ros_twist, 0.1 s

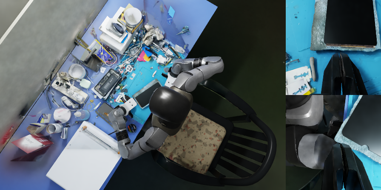R 40 -124 14, -3 68 -73, 100 3 0, 0. L 167 31 15, -29 -64 -72, -91 42 -2, 0. Camera 96 91 1228, 4 -10 -99, -89 -46 1

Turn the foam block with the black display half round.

right_twist: {linear: {x: -0.020, y: 0.019, z: 0.002}, angular: {x: 0.09, y: 0.00, z: -0.01}}
right_gripper: {position: 0.000}
left_twist: {linear: {x: 0.019, y: -0.010, z: -0.003}, angular: {x: 0.01, y: 0.02, z: -0.07}}
left_gripper: {position: 0.000}
